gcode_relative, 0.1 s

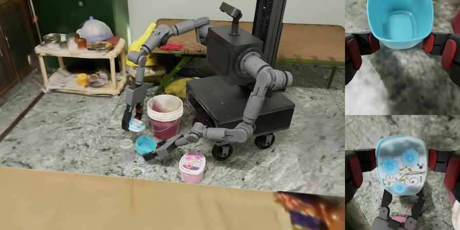R 610 -161 203, 23 5 -97, -72 -67 -20, 102. L 519 -40 37, 39 -66 -64, -86 -51 0, 80. Camera 911 1474 1402, -28 -78 -56, -94 34 0

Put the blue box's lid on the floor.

T1 G91 G1 X6.1 Y-10.9 Z-6.4 A-0.8 B-1.1 C1.5 S81.7
T2 G91 G1 X0.0 Y0.0 Z0.0 A0.0 B0.0 C0.0 S66.0
